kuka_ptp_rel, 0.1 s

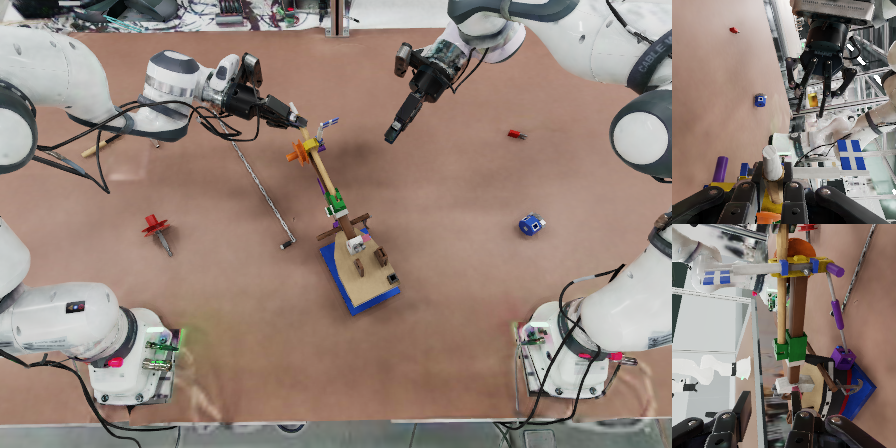R joints 10 30 14 -97 52 86 -50, 405 -107 266, -72 59 -35, 36 -11 -93, 34. L joints 7 27 -30 -116 -74 109 59, 454 99 247, -31 -93 -19, -23 -12 97, 15. Camera -85 18 1042, 34 0 -94, -1 -100 -1

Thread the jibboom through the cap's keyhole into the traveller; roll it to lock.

R: GRIP(33.6)
L: PTP_REL {A1 -0.05, A2 -0.05, A3 0.02, A4 -0.03, A5 -0.06, A6 0.04, A7 0.01}
L: GRIP(0.1)
